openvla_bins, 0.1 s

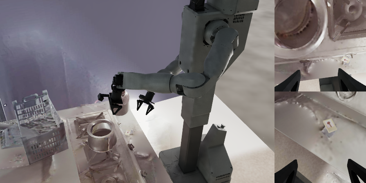R 36 143 2028, -42 90 -6, -80 -34 50, 76. L -142 112 1677, -22 83 51, -21 -55 81, 56. Base. Head 0 54. Camera 1393, 0 -83 -56

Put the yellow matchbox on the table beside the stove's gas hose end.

128 128 128 128 128 128 215 128 128 128 128 128 128 158 132 130 128 128 128
